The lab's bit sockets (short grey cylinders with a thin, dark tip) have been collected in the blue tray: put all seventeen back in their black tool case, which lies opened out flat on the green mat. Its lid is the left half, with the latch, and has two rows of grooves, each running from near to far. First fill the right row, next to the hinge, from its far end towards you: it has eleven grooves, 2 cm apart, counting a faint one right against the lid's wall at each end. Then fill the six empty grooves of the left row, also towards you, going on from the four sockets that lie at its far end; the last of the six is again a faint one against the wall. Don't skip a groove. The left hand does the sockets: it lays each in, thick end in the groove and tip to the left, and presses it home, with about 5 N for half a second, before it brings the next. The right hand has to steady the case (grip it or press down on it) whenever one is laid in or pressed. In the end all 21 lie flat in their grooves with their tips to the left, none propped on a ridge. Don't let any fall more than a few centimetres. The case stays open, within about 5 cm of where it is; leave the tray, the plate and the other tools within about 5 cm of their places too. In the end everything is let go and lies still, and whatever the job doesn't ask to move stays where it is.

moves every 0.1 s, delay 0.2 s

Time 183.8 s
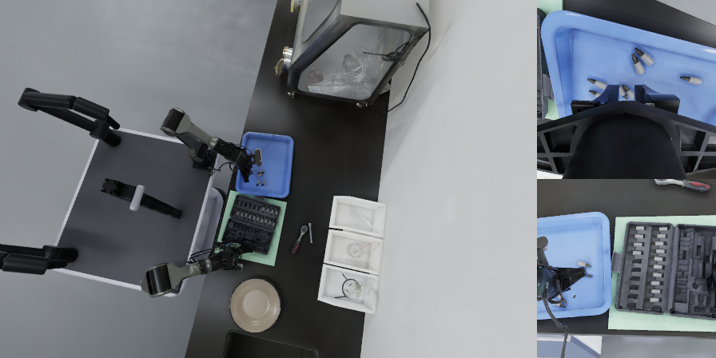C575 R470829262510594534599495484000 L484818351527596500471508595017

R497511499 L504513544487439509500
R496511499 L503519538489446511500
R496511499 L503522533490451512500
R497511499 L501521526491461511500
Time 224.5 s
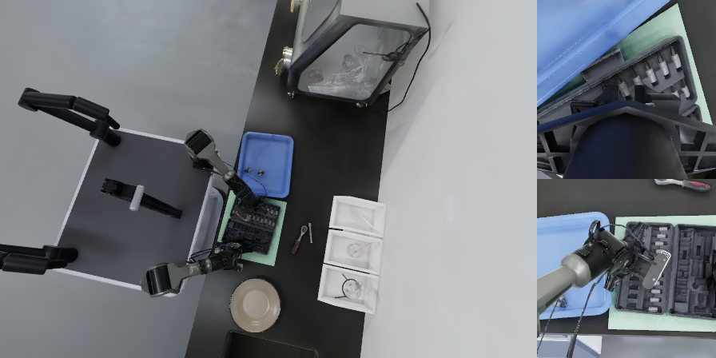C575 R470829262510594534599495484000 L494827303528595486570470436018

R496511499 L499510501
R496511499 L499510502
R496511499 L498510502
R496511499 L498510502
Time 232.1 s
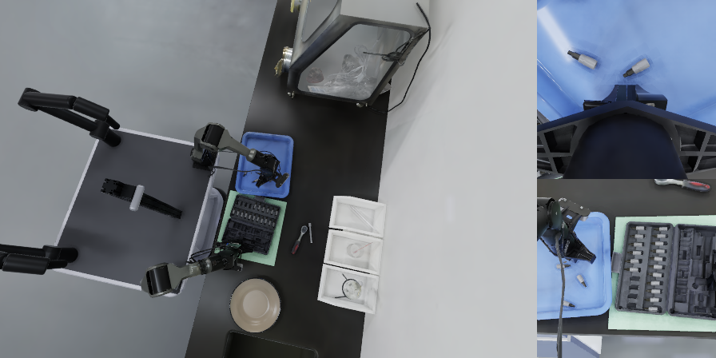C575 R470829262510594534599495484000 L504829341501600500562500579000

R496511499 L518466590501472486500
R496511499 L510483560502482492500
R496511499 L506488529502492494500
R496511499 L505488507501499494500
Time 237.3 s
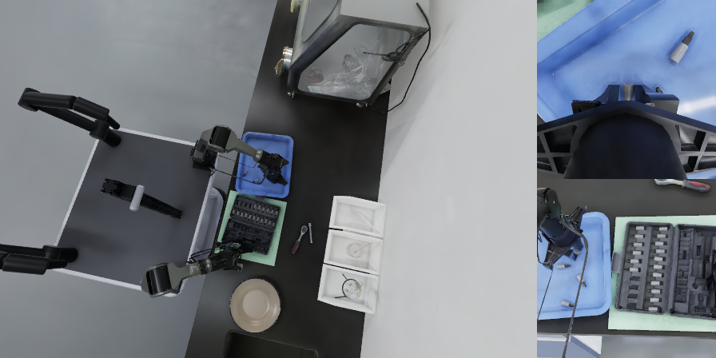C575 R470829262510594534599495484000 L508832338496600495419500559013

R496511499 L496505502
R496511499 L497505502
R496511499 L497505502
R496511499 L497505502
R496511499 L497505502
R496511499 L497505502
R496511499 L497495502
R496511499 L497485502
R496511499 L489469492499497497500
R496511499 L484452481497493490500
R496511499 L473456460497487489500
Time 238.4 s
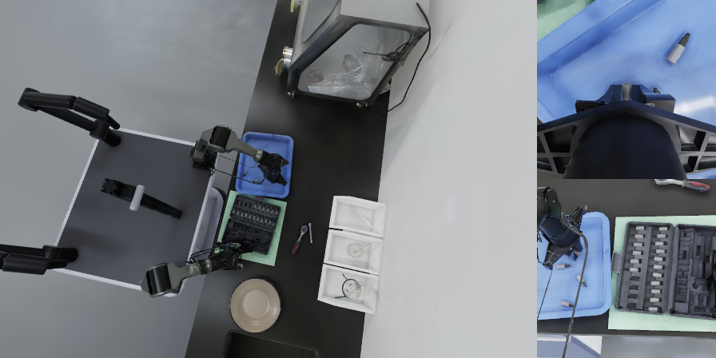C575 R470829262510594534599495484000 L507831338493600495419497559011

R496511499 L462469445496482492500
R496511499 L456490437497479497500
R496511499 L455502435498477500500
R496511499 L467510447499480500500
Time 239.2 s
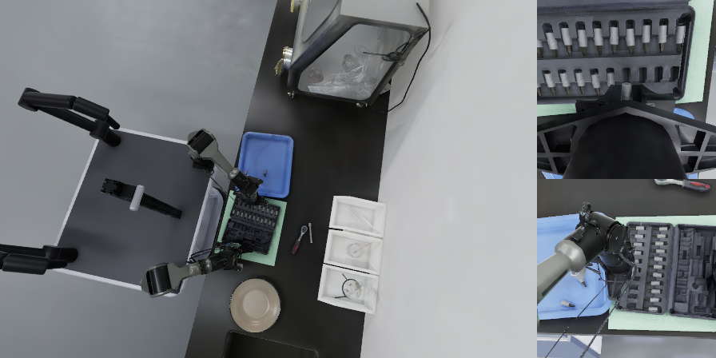C575 R470829262510594534599495484000 L483825308499600495405500530011

R496511499 L506496498499499497500
R496511499 L506496498499499497500
R496511499 L506496498499499497500
R496511499 L505496498
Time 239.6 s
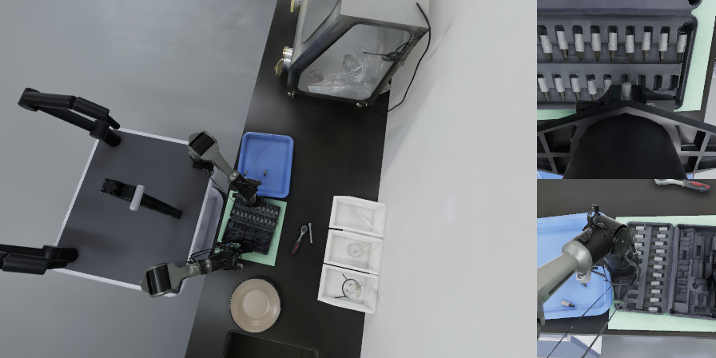C575 R470829262510594534599495484000 L483826307499600495404500528011

R496511499 L504497498
R496511499 L502497499
R496511499 L501498499
R496511499 L501498499
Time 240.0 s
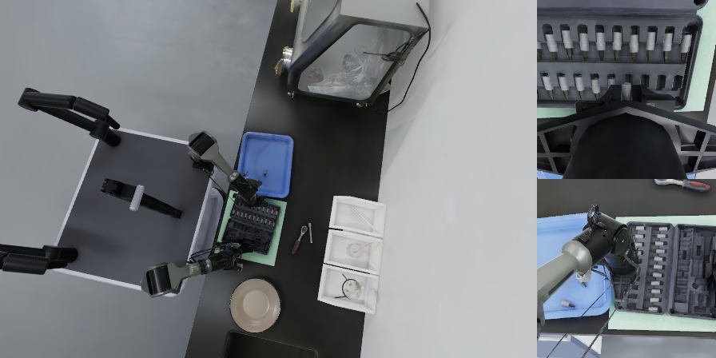C575 R470829262510594534599495484000 L484826307500600495404502527011

R496511499 L501498499
R496511499
R496511499
R496511499
R496511499 L499505501501500501500
R496511499 L498511503503500503500
R496511499 L498512503503500503500
R496511499 L497512503503500503500
R496511499 L498508502502500502507
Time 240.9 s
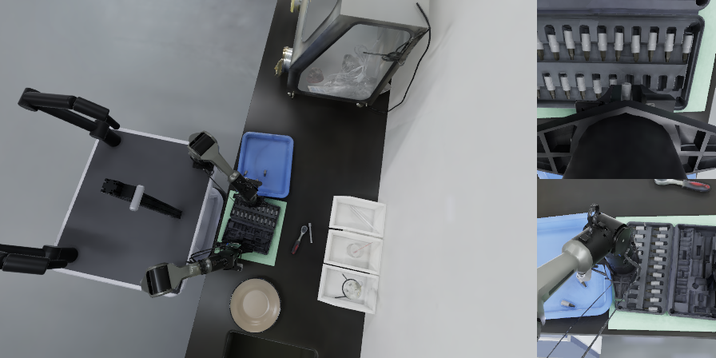C575 R470829262510594534599495484000 L484827307500600496404501527011

R496511499 L498506501501500502507
R496511499 L499500501500502500500
R496511499 L500495500500503498500
R496511499 L501496500500506496500
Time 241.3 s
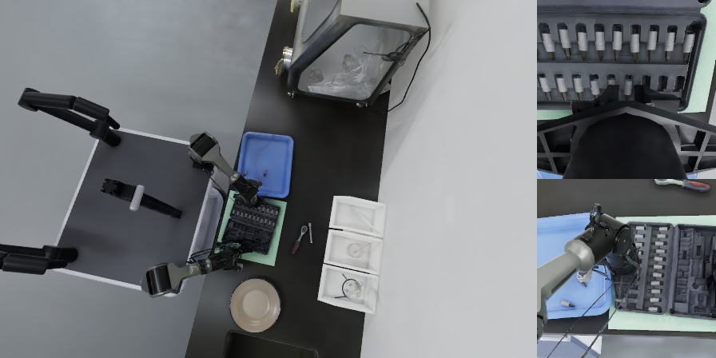C575 R470829262510594534599495484000 L484828307499600496404500527017

R496511499 L502497499499508494500
R496511499 L505497498498515488500
R496511499 L507497498498521483500
R496511499 L509496497498525480500
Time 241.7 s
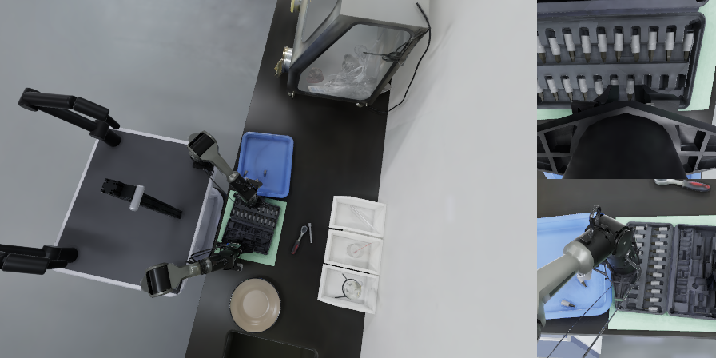C575 R470829262510594534599495484000 L485826306506600495406507534017

R496511499 L511496496498526479500
R496511499 L510499496499522483500
R496511499 L509501496499518486500
R496511499 L506502497500512491500
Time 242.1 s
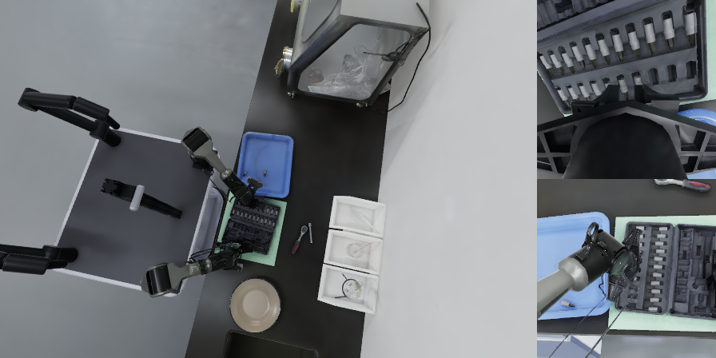C575 R470829262510594534599495484000 L487825305523597488421526556017

R496511499 L504501498500507495500
R496511499 L503500498500504497500
R496511499 L503500498500503498500
R496511499 L503500498499503498500
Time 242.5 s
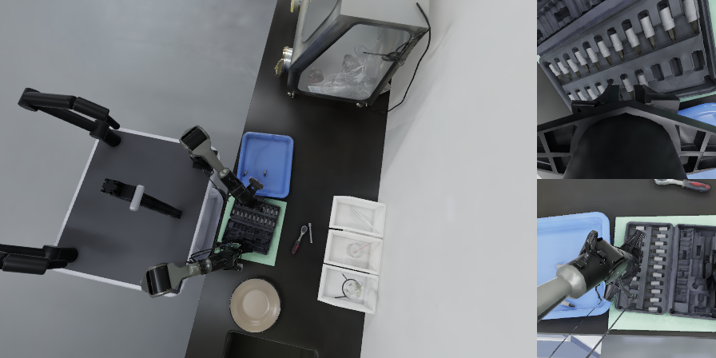C575 R470829262510594534599495484000 L488825305528595487427530562017

R496511499 L503500498499503498500
R496511499 L501506500501502499500
R496511499 L500511502502501501500
R496511499 L499513502503500502500
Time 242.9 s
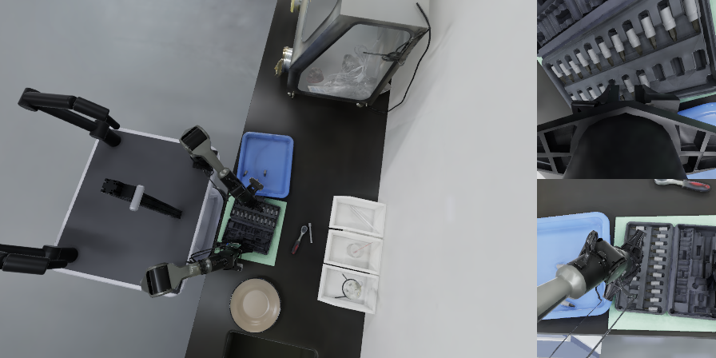C575 R470829262510594534599495484000 L488825305529595485429531563017

R496511499 L499514502503500503500
R496511499 L499512502502499503500
R496511499 L499509501
R496511499 L499507501
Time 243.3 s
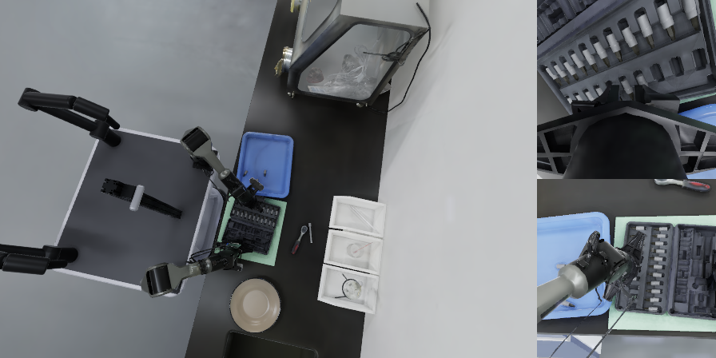C575 R470829262510594534599495484000 L488827305528595487429530564017

R496511499 L499507501
R496511499 L499507501
R496511499 L499507501
R496511499 L500507501
R496511499 L500506501
R496511499 L499497501
R496511499 L499487501
R496511499 L502477510499497500509
R496511499 L504468518497494498509
R496511499 L512473538497487501505
R496511499 L517485556500480506500
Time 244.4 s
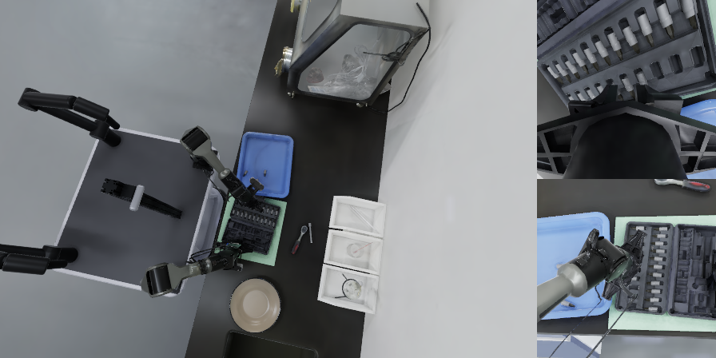C575 R470829262510594534599495484000 L489822306529595487429530563025

R496511499 L519496570501475510500
R496511499 L518499574501473512500
R496511499 L517509573500472514500
R496511499 L517518570500472517500
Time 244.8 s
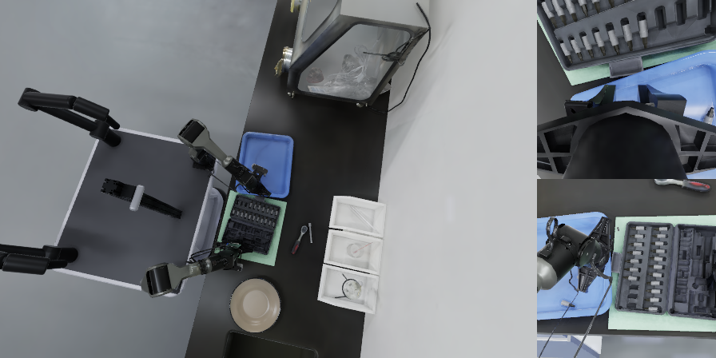C575 R470829262510594534599495484000 L496819326525597494413525543026

R496511499 L513521552500478516500
R496511499 L507521536500485515500
R496511499 L500512518499492510500
R496511499 L496505507499496506500
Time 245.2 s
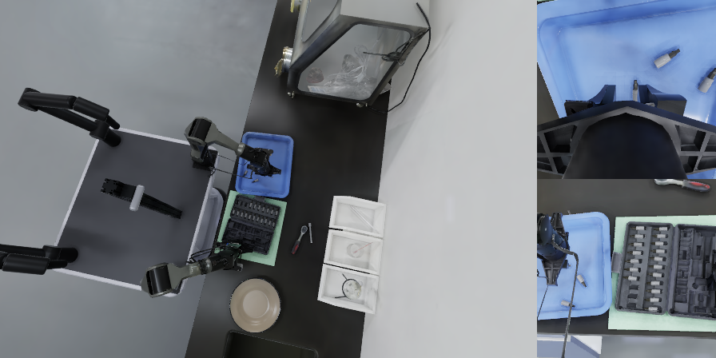C575 R470829262510594534599495484000 L503825346512599499402512518026

R496511499 L495501502499498504500
R496511499 L495500501499498504500
R496511499 L494500500499498504500
R496511499 L494500500499499504500
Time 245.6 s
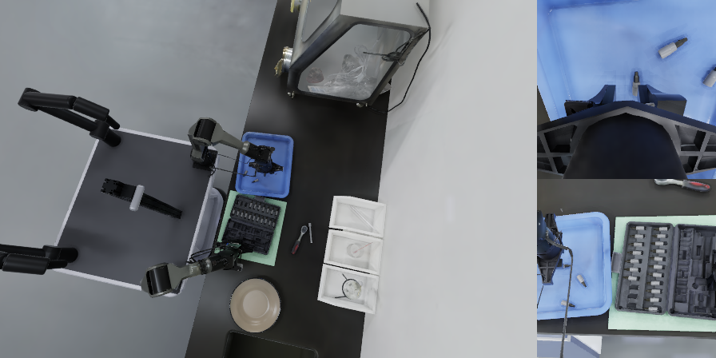C575 R470829262510594534599495484000 L503826347510600499402510516026

R496511499 L495500500
R496511499 L497500501
R496511499
R496511499
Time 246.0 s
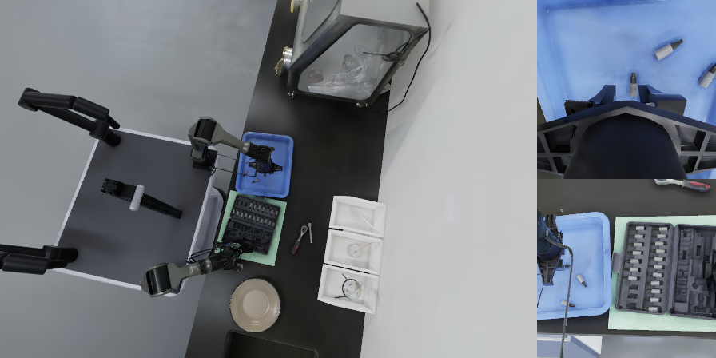C575 R470829262510594534599495484000 L502826347507600498401507515026

R496511499
R496511499
R496511499 L498507500501500502500
R496511499 L496515501502500505500
R496511499 L495518501502499506500
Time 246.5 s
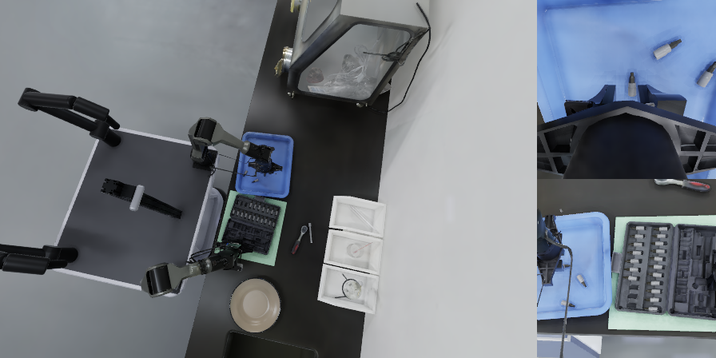C575 R470829262510594534599495484000 L502827348506600499401506515026

R496511499 L495517501502500505500
R496511499 L497512501501500504500
R496511499 L498509501
R496511499 L498505501
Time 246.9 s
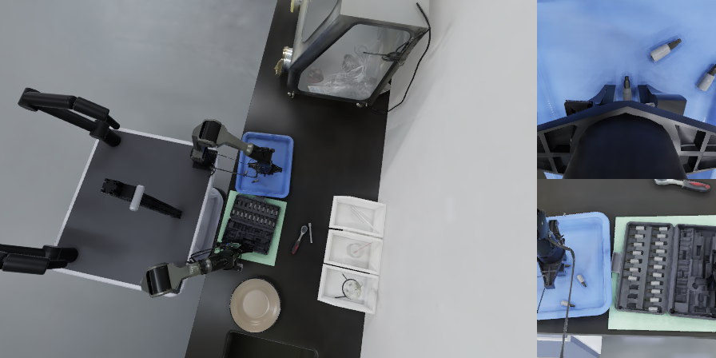C575 R470829262510594534599495484000 L500832348500600500401500515026

R496511499 L497506500
R496511499 L498505500501500501482
R496511499 L498505500501500501482
R496511499 L497505501501500502491
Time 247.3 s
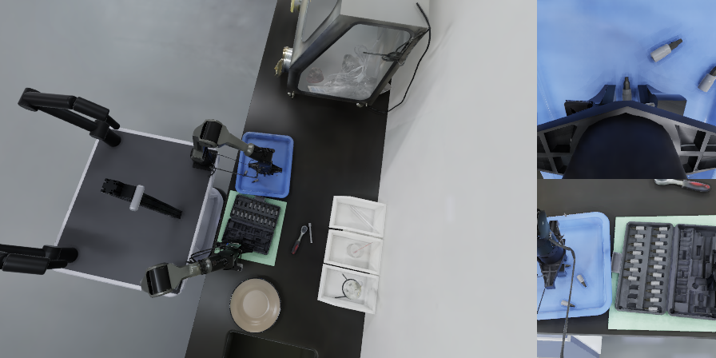C575 R470829262510594534599495484000 L501832348500600500401500515021

R496511499 L496505501
R496511499 L496505501
R496511499 L496505501
R496511499 L497505501501499502504
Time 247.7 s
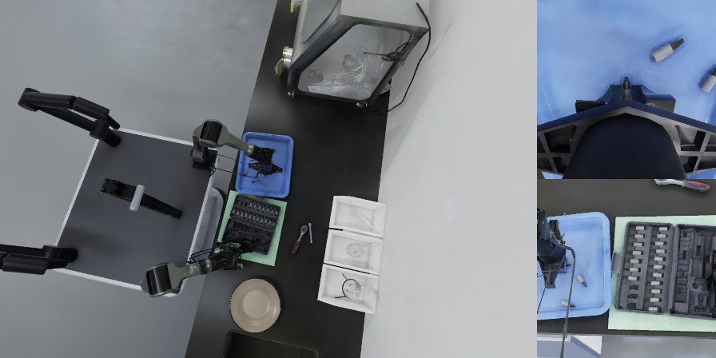C575 R470829262510594534599495484000 L501832348500600500401500515011

R496511499 L497505501
R496511499 L497504501
R496511499 L497505501
R496511499 L496494501
R496511499 L496484501
R496511499 L496478500500502499500
R496511499 L498472499499504495500
R496511499 L499466495498511490500
R496511499 L497463492499518489500
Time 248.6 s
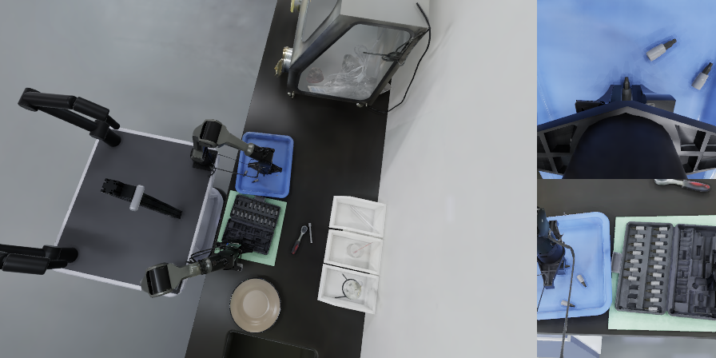C575 R470829262510594534599495484000 L500829348499600500401499515011

R496511499 L492471487500529491500
R496511499 L490480483502538493500
R496511499 L488489479503548495500
R496511499 L487493476505554496500
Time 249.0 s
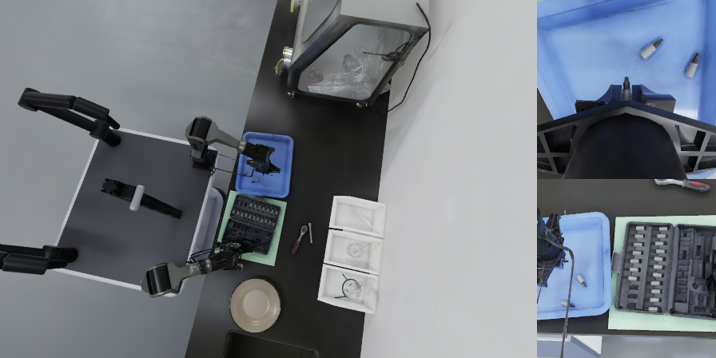C575 R470829262510594534599495484000 L499820345507600498409508540011

R496511499 L486494474505559496500
R496511499 L486494473505562496500
R496511499 L486494473505563495500
R496511499 L486494473505564495500
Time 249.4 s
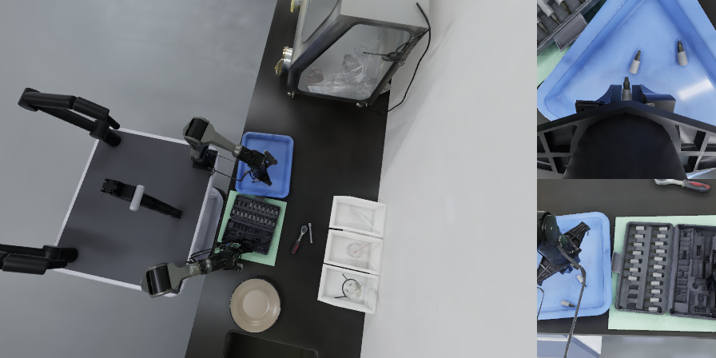C575 R470829262510594534599495484000 L494820337507600497450506587011

R496511499 L487494473504564495500
R496511499 L487493472504564494500
R496511499 L487493472504563494500
R496511499 L487493471503563494500
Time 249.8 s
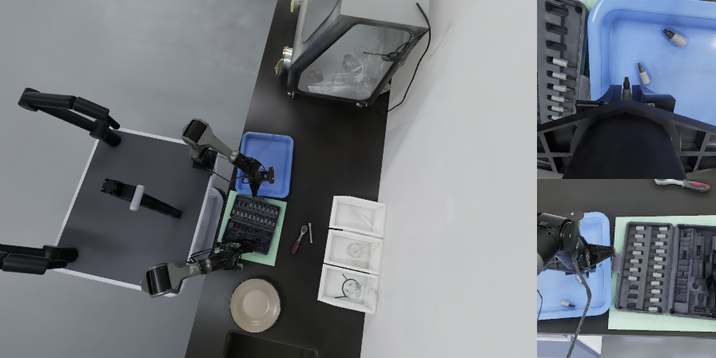C575 R470829262510594534599495484000 L489820329506600497520502598011

R496511499 L488494472503563494500
R496511499 L488495471503564494500
R496511499 L489500471503562495500
R496511499 L489505471504560497500
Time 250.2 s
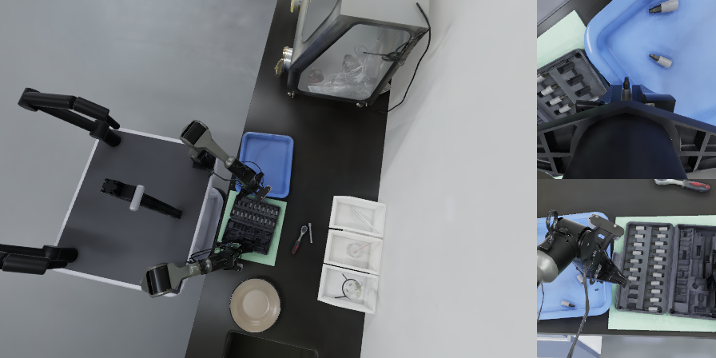C575 R470829262510594534599495484000 L485820321506600496573498568011

R496511499 L491509473504554498500
R496511499 L492510475503549499500
R496511499 L494507479502539498500
R496511499 L496504482501532498500
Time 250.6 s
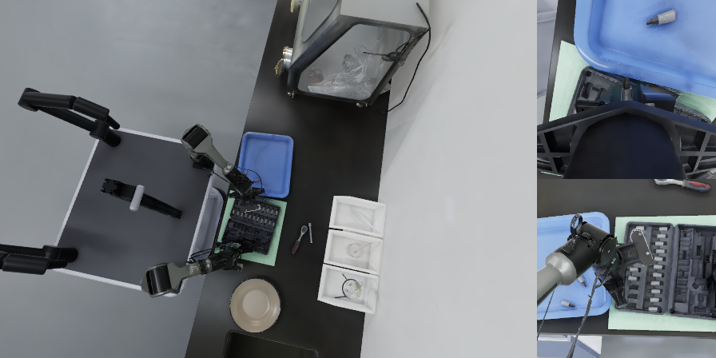C575 R470829262510594534599495484000 L480824313503600498600497503011

R496511499 L499501486500521498500
R496511499 L501499490499513498500
R496511499 L502497493498507498500
R496511499 L502496494498504498500
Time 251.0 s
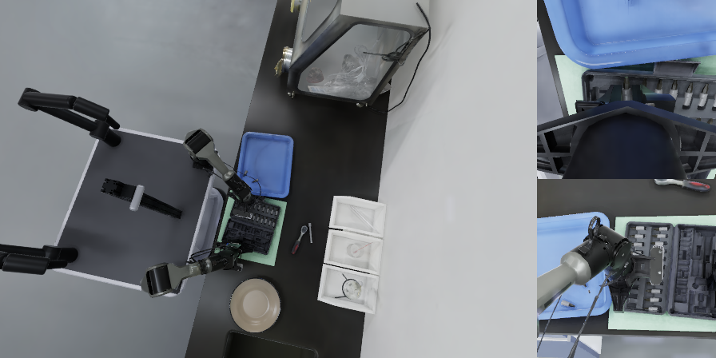C575 R470829262510594534599495484000 L478827310501600499597499475011

R496511499 L503495494498502498500
R496511499 L503495494498501498500
R496511499 L503495494498501497500
R496511499 L501496495498501498500
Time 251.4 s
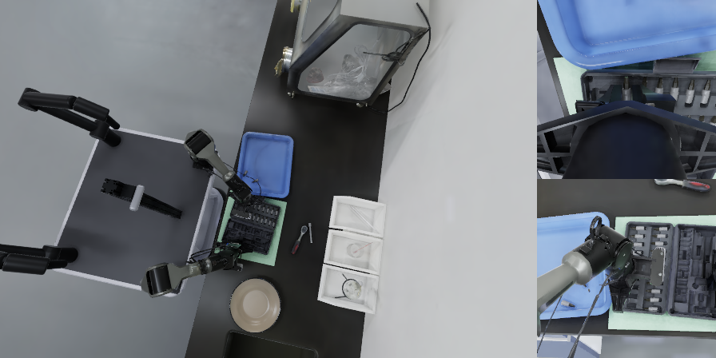C575 R470829262510594534599495484000 L479827309501600499596499474011

R496511499 L501497496
R496511499 L501497498
R496511499 L502497498
R496511499 L501497499
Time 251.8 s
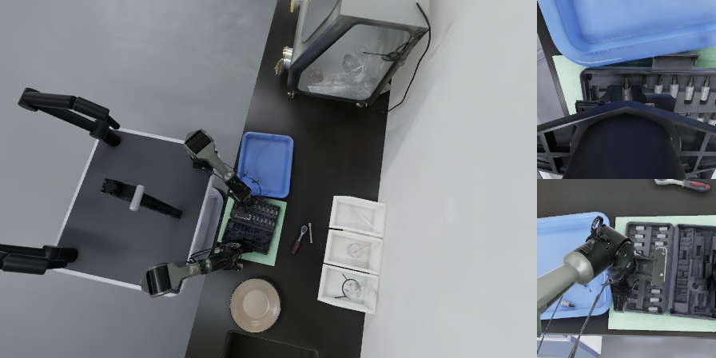C575 R470829262510594534599495484000 L478826309501600499596498473011

R496511499 L501497499
R496511499 L501498499
R496511499
R496511499
R496511499
R496511499 L500506502501500501500
R496511499 L500512503503500503500
R496511499 L499513504503500503500
R496511499 L499513504503500503500
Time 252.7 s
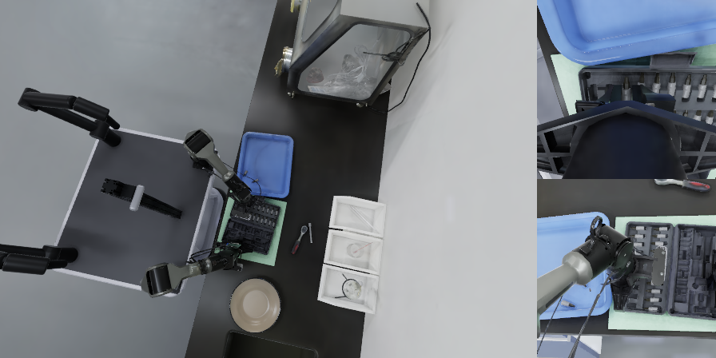C575 R470829262510594534599495484000 L479826308502600498596498473011

R496511499 L499509504503499502514
R496511499 L499507503502499502507
R496511499 L500501503501501500500
R496511499 L501496502500503498500
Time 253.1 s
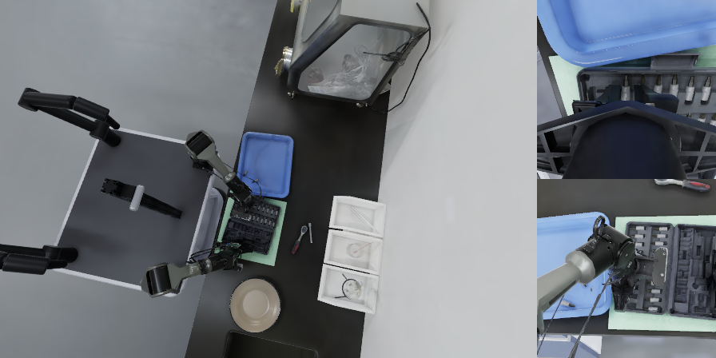C575 R470829262510594534599495484000 L479828308501600499596499472018

R496511499 L502497502500505496500
R496511499 L502497501499506495500
R496511499 L504498499498514489500
R496511499 L507497498497520484500
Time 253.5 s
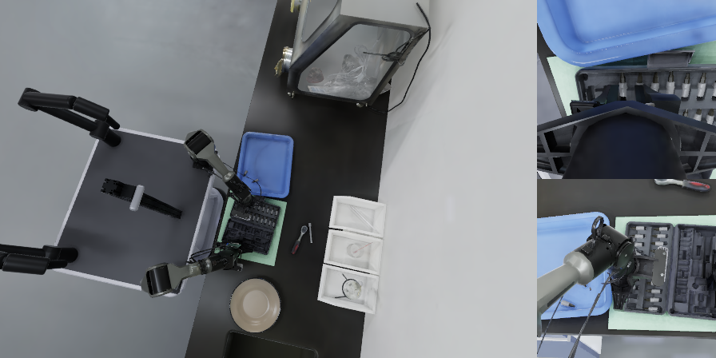C575 R470829262510594534599495484000 L480826308505600498595495468018

R496511499 L509497497496524481500
R496511499 L511497496496526480500
R496511499 L510500496497522484500
R496511499 L508503496499517487500
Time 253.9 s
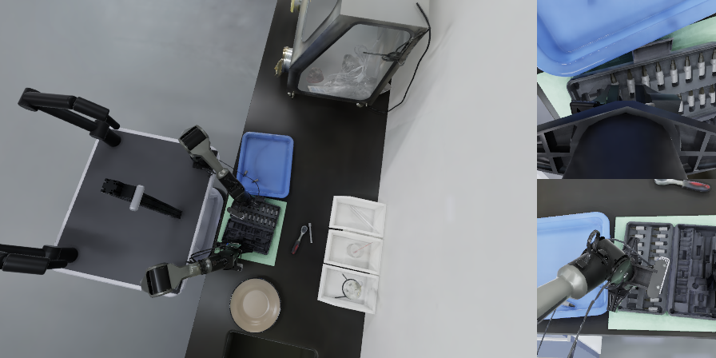C575 R470829262510594534599495484000 L482824307521597490582477447018

R496511499 L505503497499510492500
R496511499 L503502498499505496500
R496511499 L503502498
R496511499 L502502498
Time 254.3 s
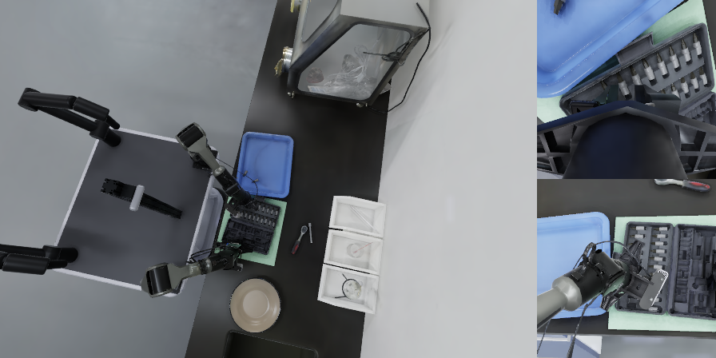C575 R470829262510594534599495484000 L483825307528595485571469436018

R496511499 L502502499
R496511499 L502502499
R496511499 L501507500501500501500
R496511499 L500512502503499502500
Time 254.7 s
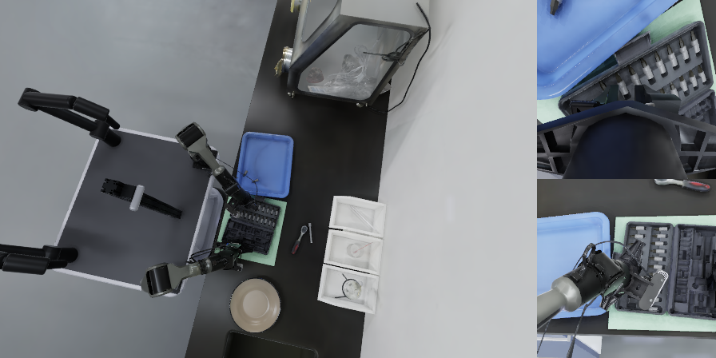C575 R470829262510594534599495484000 L483825306529594484569468436018

R496511499 L499514503503499502500
R496511499 L499514503503499503500
R496511499 L499510502502499502500
R496511499 L500508502
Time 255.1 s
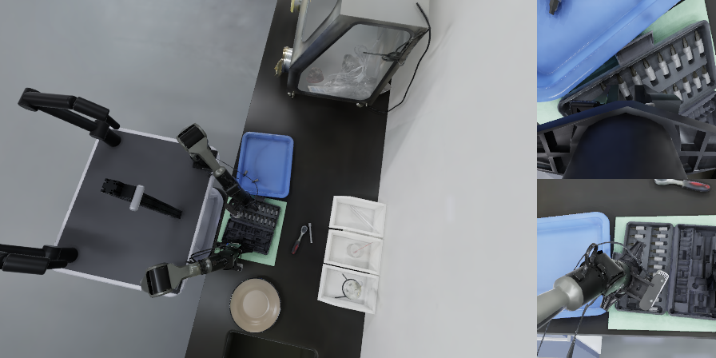C575 R470829262510594534599495484000 L483827307528595486570469435018

R496511499 L500508502
R496511499 L500507502
R496511499 L500507502
R496511499 L500508501
R496511499 L500507501
R496511499 L499506501
R496511499 L499497502
R496511499 L499488502
R496511499 L500481503499498500508
R496511499 L500476503496496499508
R496511499 L501476506493487500500
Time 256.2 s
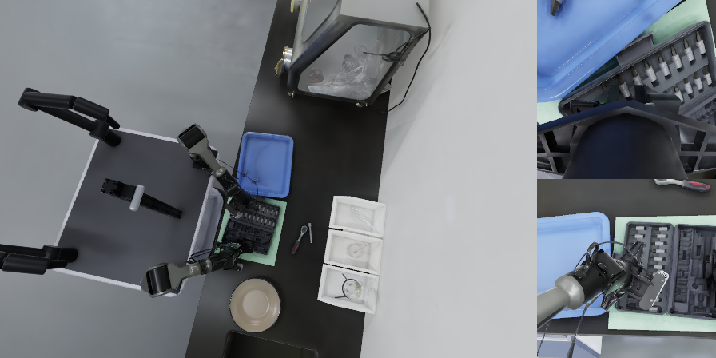C575 R470829262510594534599495484000 L483826307528595487570471435021

R496511499 L501479509491479502500
R496511499 L503485514489467506500
R496511499 L503490518488458508500
R496511499 L504494521486450511500
